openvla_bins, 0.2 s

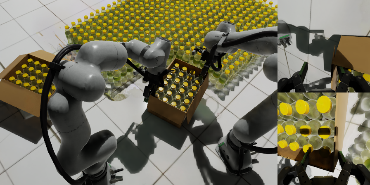R 391 -102 1309, -23 76 60, 46 -46 76, 80. L 59 33 1181, -18 84 51, 48 -38 79, 79. Camera 1191, 2 -57 -82

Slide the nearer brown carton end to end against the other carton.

126 130 127 127 129 129 223 124 126 129 128 128 129 224
